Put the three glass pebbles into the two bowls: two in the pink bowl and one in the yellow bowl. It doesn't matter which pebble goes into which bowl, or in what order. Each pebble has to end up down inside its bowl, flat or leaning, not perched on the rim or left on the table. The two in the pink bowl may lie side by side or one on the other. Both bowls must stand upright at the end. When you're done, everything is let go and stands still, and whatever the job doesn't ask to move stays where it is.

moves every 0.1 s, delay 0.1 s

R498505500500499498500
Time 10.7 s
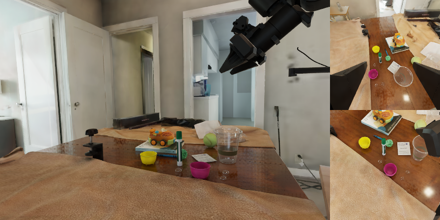C505 R546485383438561549561499580086

R492518500498496491500
R486534500497492483500
R482550499496488476500
R481562496494484470500
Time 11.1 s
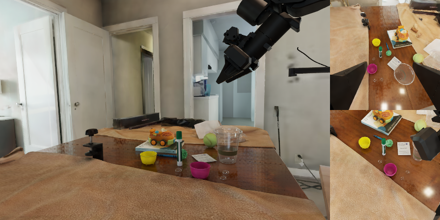C505 R541497383447575540551490585086

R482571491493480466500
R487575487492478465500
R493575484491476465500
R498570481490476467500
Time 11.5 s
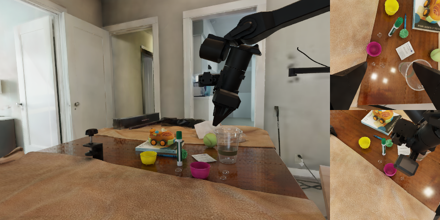C505 R536527378481596519517484597086

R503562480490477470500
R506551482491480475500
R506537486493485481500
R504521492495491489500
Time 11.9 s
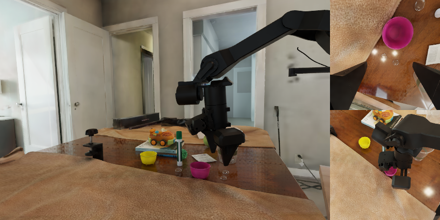C505 R539548371513599505485497599086

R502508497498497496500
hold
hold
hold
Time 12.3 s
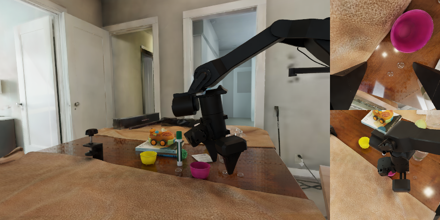C505 R539550370517599503482500598086

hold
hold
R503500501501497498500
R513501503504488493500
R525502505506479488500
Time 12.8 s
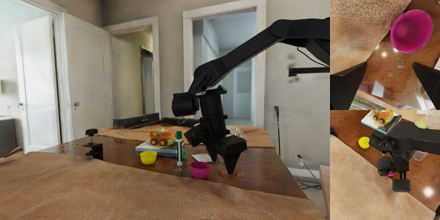C505 R541550371519598507477498597086

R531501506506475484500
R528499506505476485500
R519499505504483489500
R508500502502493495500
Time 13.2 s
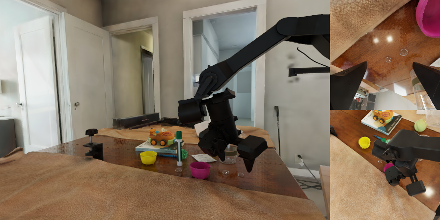C505 R552550373534592521447500585086

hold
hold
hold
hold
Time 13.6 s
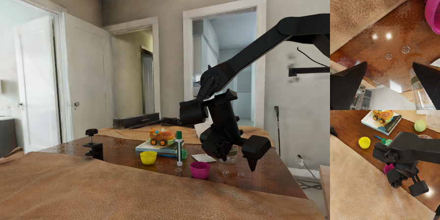C505 R552550373534591523446499584086

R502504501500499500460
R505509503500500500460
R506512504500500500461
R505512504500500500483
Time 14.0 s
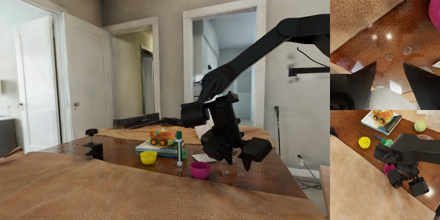C505 R553553374533591523447499584029

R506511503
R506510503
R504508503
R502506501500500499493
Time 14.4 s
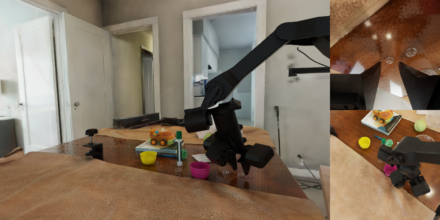C505 R555557376533592522447499585033

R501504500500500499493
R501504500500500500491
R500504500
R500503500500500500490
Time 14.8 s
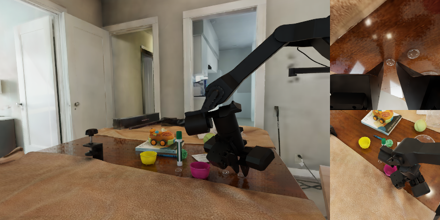C505 R555558376534591523446499584018

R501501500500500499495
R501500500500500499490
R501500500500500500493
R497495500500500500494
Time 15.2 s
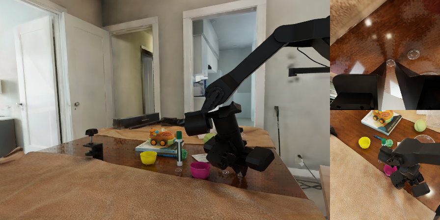C505 R555558375534591523446499584012

R495490500500500500495
R493487501500500500495
R493487500499500500495
R491488500
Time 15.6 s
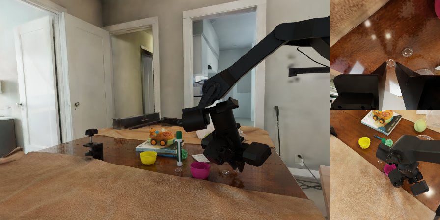C505 R553554376534591523446499584012

R493492500
R497496499
hold
hold
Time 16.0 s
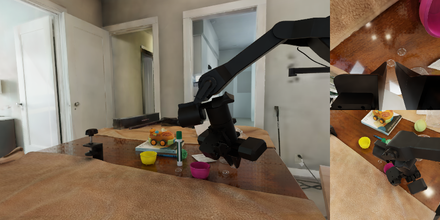C505 R551552376533592522446499584012

hold
R496500499500504504490
R483499498498514515490
R466495497496526527490
R452488498493533535490
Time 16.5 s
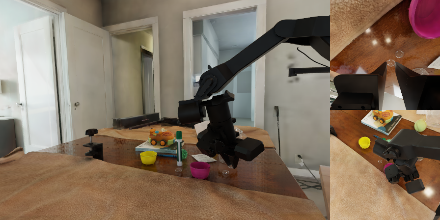C505 R545552375520597515463493593012

R449480500489533537490
R456477501488528532490
R471482501491518520490
R487491500497507508490
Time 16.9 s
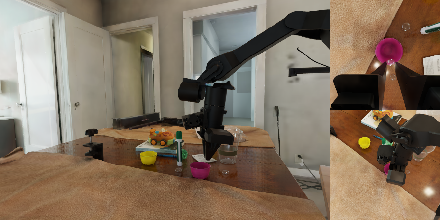C505 R527544375481598501504499600012

R497497500
hold
hold
hold
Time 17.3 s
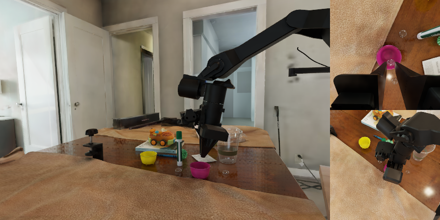C505 R527544375480598501505499600012

hold
R499504500
R497508500
R495511500
R495512501
R495513500
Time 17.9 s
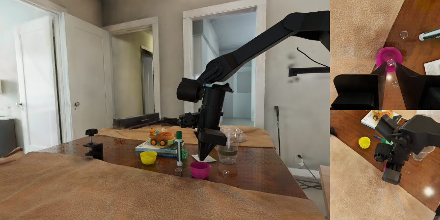C505 R525547375480598502504499600012

R497513500
R497513500
R496513501
R497509501
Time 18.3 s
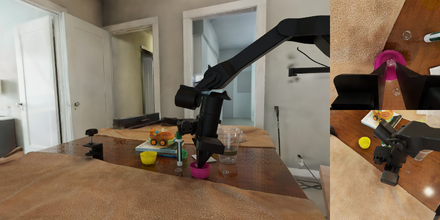C505 R524553375480598502504499600012

R499504500500500500514
R500500500500500500513
R500499500500500500512
hold
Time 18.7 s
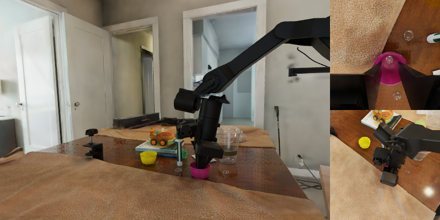C505 R524554375480598502504499600022

hold
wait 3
R500494500
R500488500
R500489500
